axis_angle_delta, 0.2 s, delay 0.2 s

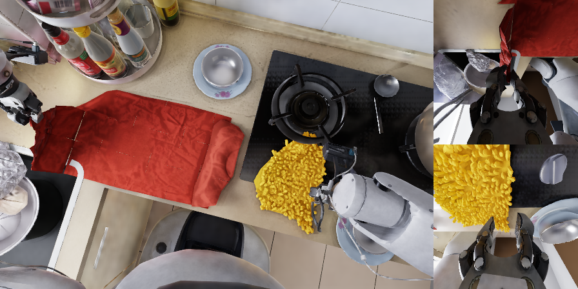R 283 -231 62, 3 -1 -100, 0 -100 1, 45. L 291 490 178, -29 -1 -96, 3 -100 0, 8. Camera 230 40 807, 16 4 -99, 24 -97 0

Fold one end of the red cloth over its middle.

right position: 0.0 0.0 0.0; gripper: 4.6
left position: 0.0 -2.6 -0.1; rotation: 0.01 -0.02 1.00 5.3; gripper: 0.0
